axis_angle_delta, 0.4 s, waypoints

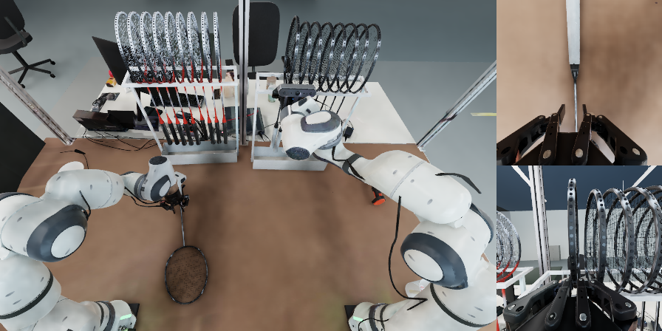R 762 -156 618, 100 -1 3, -1 -100 -1, 10. L 463 338 66, -18 -5 -98, 27 -96 0, 41. Camera 6 8 1116, 58 -2 -81, 1 -100 3

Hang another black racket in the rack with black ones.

right position: 0.0 0.6 -1.1; rotation: 0.03 1.00 0.07 1.0; gripper: 0.0
left position: -0.1 0.1 -1.3; rotation: -0.03 0.08 -1.00 1.3; gripper: 4.0
